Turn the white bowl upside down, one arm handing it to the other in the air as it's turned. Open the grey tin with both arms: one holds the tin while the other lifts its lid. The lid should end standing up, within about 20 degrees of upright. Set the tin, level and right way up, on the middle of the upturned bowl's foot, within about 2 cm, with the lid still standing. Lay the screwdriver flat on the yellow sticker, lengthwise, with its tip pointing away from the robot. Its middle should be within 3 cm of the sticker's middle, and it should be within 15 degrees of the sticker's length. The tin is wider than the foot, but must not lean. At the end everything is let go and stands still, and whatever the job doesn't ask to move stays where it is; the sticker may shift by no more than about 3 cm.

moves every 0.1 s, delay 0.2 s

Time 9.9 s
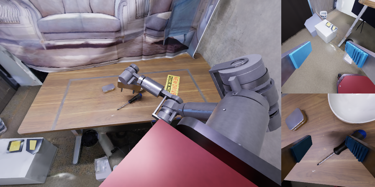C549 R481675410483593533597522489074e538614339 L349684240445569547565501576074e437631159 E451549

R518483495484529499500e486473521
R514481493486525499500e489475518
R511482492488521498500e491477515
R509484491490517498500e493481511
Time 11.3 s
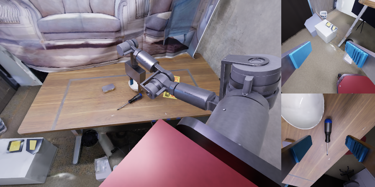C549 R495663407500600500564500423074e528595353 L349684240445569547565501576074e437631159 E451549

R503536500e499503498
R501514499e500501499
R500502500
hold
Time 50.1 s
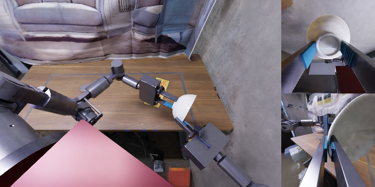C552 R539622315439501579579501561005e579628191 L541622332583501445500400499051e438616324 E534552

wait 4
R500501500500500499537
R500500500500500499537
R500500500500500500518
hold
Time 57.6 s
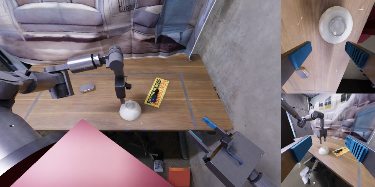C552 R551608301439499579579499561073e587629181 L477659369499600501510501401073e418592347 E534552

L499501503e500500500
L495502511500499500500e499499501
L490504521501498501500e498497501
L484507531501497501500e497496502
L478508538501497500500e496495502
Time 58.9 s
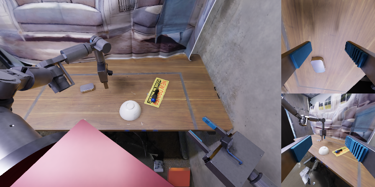C552 R551608301439499579579499561073e587629181 L442668406497600502522502403073e414586349 E534552

L446510509500495499500e493494500
L452510504500496499500e495494501
L459509500499497499500e497495501
L467508497499497499500e498496501
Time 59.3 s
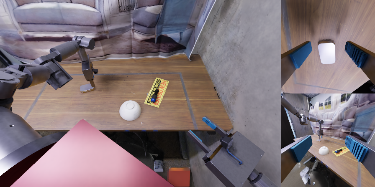C552 R551608301439499579579499561073e587629181 L417672412499600501529502404073e411583349 E534552

L478505496e496499499
L488503497e496501498
L495502499e500499500
hold
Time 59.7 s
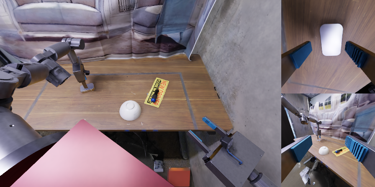C552 R551608301439499579579499561073e587629181 L405675411500600501533500405073e410582350 E534552

hold
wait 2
L500504499
L501507498500499500500
L501508497500498500500
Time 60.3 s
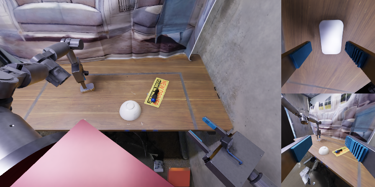C552 R551608301439499579579499561073e587629181 L404675411500600500533500406073e410582349 E534552

L500507497
L500506497500499500500
L500506498
L500505498500499500500e504500502
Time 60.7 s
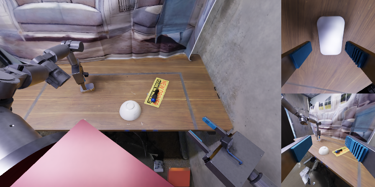C552 R551608301439499579579499561073e587629181 L404678410500600500534500406073e409583349 E534552

L501505498
L501503499499499500500
L500503499
L501501500e493507496
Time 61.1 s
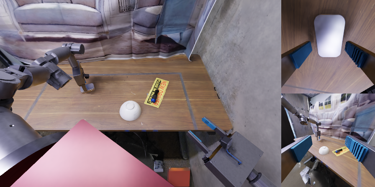C552 R551609301438500579579499562073e587629181 L404681409500600500536500407073e410585348 E534552

L501502500e491510495
R500503500 L499506498
L500504500
L500503500
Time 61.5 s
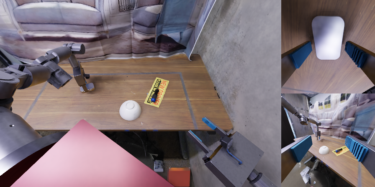C552 R551608301439500579579500561073e587629181 L404681409500600500536500407073e411584349 E534552

L500503500
L500503500
L501503501
L501504501
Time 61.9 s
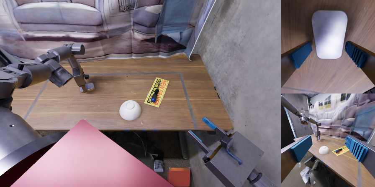C552 R551608301439500579579499561073e587629181 L403682409500600500536500407073e413582350 E534552

L501503500
L500503500
L500502501
Re499495498
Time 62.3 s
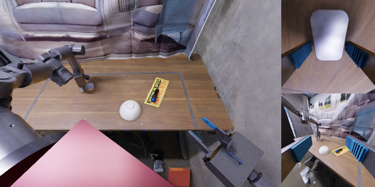C552 R551608301439500579579500561073e587628181 L404683409500600500536500407073e414581351 E534552

Re499492498
R500498500e498491498
R500498500e498491498 Le504501496
Re499491497 Le500502495
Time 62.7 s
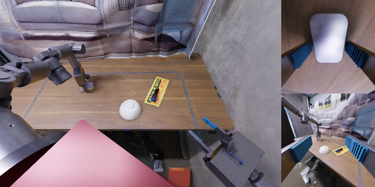C552 R551607301439500579579500561073e587629181 L404682409500600500536500407074e414580352 E534552

Re499491497
Re498491497
Re498491497 Le503501496
Re498491497 Le501503495
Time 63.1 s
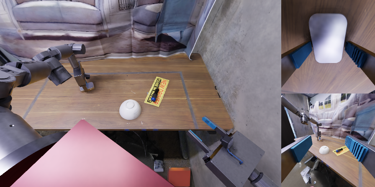C552 R550607301438500579579500562073e587629181 L404682409500600500536500407074e414580352 E534552

Re498491497
Re498491497
L499500499500500500494
L501500501500500500494e496503498
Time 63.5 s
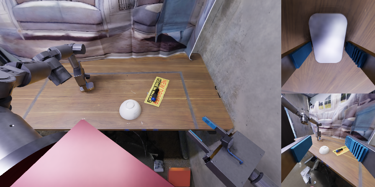C552 R550607301438500579579500562073e587629181 L404682409500600500536500407074e414580352 E534552

L501501500500500500488e495503498
L499501499500500500488
L499500500500500500488
L500500500500500500494
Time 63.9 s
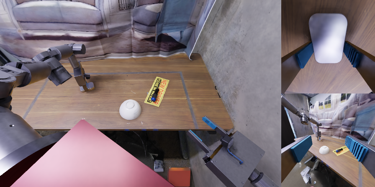C552 R550607301438500579579500562073e587629181 L405682409501600500536499407062e414580352 E534552

L500500500500500500494
L504488502501501499494
L507480498501502500504
R500497500e501505503 L510466494501503500500e440507479
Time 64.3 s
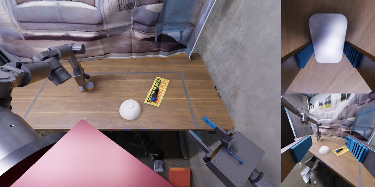C552 R550607301438500579579499562073e587629181 L405682409500600500535500406062e412580351 E534552

Re501509502 L525461486501508500500e447502481
R500506500 L532467482502511500500
L519483488501507500500
L502498495
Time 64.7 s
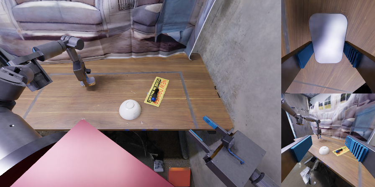C552 R550606301438500579579500562073e587629181 L413667408502600503528503404062e396580345 E534552

hold
hold
hold
L501501499
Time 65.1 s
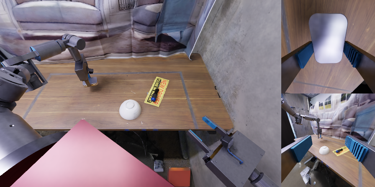C552 R550606301438500579579500562073e587629181 L417665405502600503525503403062e393579344 E534552

hold
L506502497500502500500e501502500
L524507493499506499500e509508502
L548512488497512498500e521516505
L571513482497518497500e533521507
L592510478498523495500e542524507
L606501474500527495500e553522506
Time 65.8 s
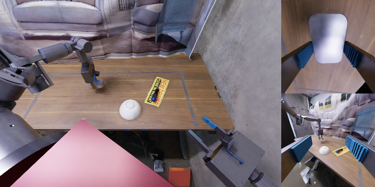C552 R550606301438500579579500562073e587629181 L431668401504600501513500401062e400583345 E534552

L618489470503530494500e562518505
L626475467506533493500e569512502
L624462463509533494500e573504499
L620449459512532493500e573497494
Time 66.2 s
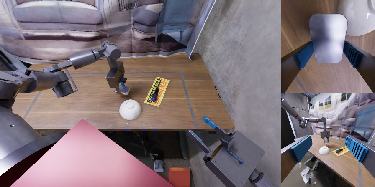C552 R550606301438500579579500562073e587629181 L478666389512599499470503405062e422591347 E534552

L611440455514531492500e570490490
L598436454515527492500e563485487
L581437456515523492500e555483485
L563444460513519493500e544483485
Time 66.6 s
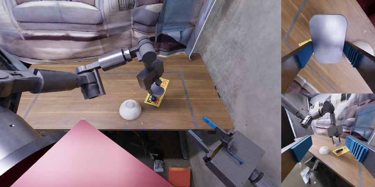C552 R550606301438500579579500562073e587629181 L528643371524597509432523431062e452590345 E534552

L545457467510514495500e533486487
L525474481506508497500e519491492
L509490493502503499500e507497497
L502499499
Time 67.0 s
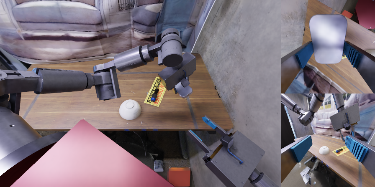C552 R550606301438500579579500562073e587629181 L554621355537591518419541457062e470583339 E534552

hold
hold
hold
R501502505501501499500e501500503
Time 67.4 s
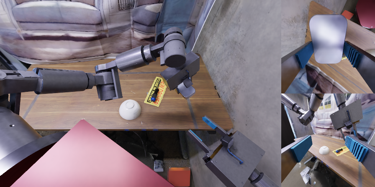C552 R550606301438500579579500562073e587629182 L554621355536591518419541458062e471583338 E534552

R504507518503502496500e505499511
R509515533505504491500e509498521
R515522544507506488500e511496528
R520525550508507486500e513494532
R524526550507508484500e513492532
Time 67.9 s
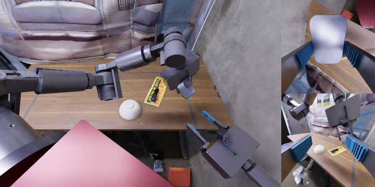C552 R553611311442501582581488557073e590628187 L554621355536591518419541458062e471583338 E534552

R525525545505508484500e512491529
R523520535504507486500e509492523
R516512521502504491500e505495514
R506505507500502497500e502498505
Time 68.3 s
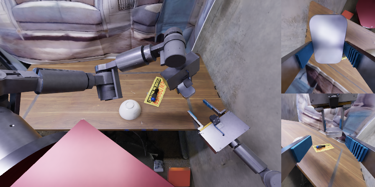C552 R564623331453506588581464546073e595625199 L554621355536591519419541458062e471583338 E534552

hold
hold
hold
hold
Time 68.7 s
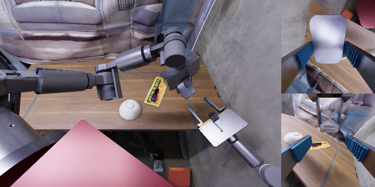C552 R566625335456507589580459543073e595623204 L554621355536591519419541458062e471583338 E534552

R496500511e498498510
R487500533e491491532
R479500546e485484545
R479497536e486486536
R490497514e494494515
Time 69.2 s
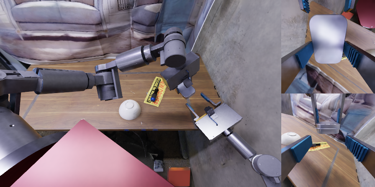C552 R563625344456507589580459543073e594621210 L554621355536591519419541458062e471583338 E534552

R497498503
hold
hold
hold
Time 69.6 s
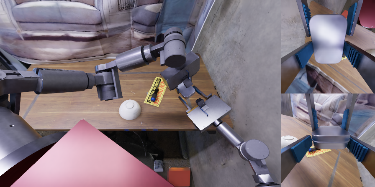C552 R557624350455506589580459544073e590618218 L554621355536591519419541458062e471583338 E534552

R501501500500500500493
R500501500500500500493
R500500500500500500485
R500500500500500500485
R500501500500500501485
R500500500500500501493
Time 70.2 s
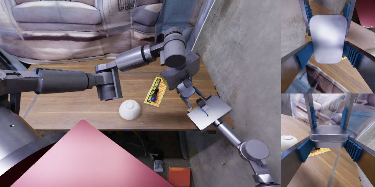C552 R558624350455506589580459543061e590618218 L554621355536591519419540458062e471583338 E534552

R500500500500500500485
R500501500500500500493
R500500500500500500493
R500500500500500500493
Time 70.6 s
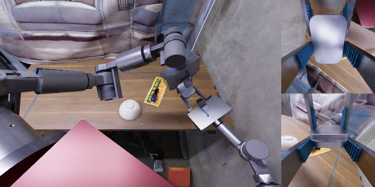C552 R558624350455506589581460543059e590618218 L554621355536591519419541458062e471583338 E534552

hold
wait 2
R500501500499500502490 L499498499504500494500
R500502500497500504490 L498497499507500488500
R500502500497500505490 L497499500507499486500
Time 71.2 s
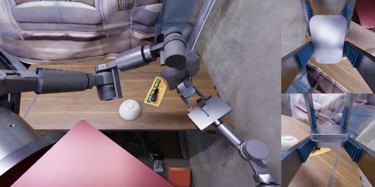C552 R558624350455506589581461543060e590618218 L554620355538590520419543459062e470584338 E534552

R500502500497500506490 L498498500507499486500
R500503500497500506490 L497499499506500487500
R499502500497500506490e508498500 L497499498506500487500e477535485
R499502499497500505490e510498500 L497500499507500487500e478537479
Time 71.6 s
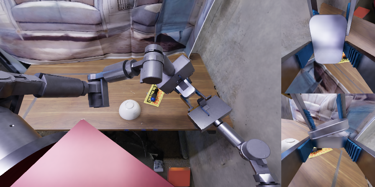C552 R558624350455507589584469545060e591618218 L553619354555578529430562465062e459596338 E534552

R500503499497500505490 L496501499507499487500
R500503500497500506490 L496499498506499486500
R499502500497500506490 L496500498506500487500
R500501500498500503490 L498501499503500493500e486520480
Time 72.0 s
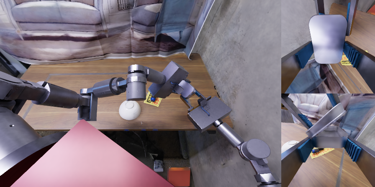C552 R558625350455507589586476546059e593617218 L552618354570562537445579473062e449609331 E534552

R500501500498500503490 L498501499503500493500e489519477
R499502500498500504490 L498499499505499490500
R499501500499500504490e507498500 L497501499504499492500
R500501500498500504490e508498500 L497501498504500492500
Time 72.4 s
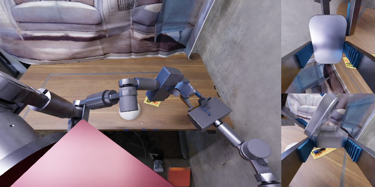C552 R558626350454507589587483546059e593617218 L552617353578548541457588479062e440618323 E534552

R501502499497500504490 L497500498504500490500
R500502499498500504490 L497500499504500491500
R499502500498500504490 L498500499504500491500
R499501500498500504490 L498500498504500491500e486511473
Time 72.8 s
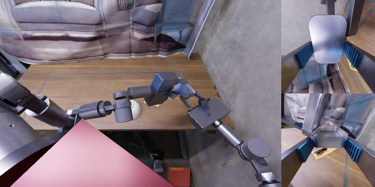C552 R558626350454507588588489547059e594616218 L551617353583534544469594486062e432624314 E534552

R500501500498500504490 L497501498504500491500
R499501500498500504490 L497501498505500491500
R499502500498500505490 L497501499505499491500
R500502500498500504490e506498501 L497501499504500491500
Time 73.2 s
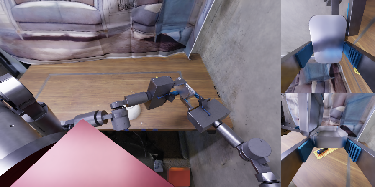C552 R558627350453507588588494547059e595616218 L550617352587519545483598492062e426628304 E534552

Re508498500 L498501499502500496500
hold
hold
hold
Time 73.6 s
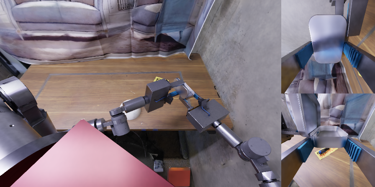C552 R557628350453507588588499547059e595616219 L549617352588509546492600497062e424630294 E534552

hold
R500500500500500501515
R500500500500500501515
R499500499500500500505
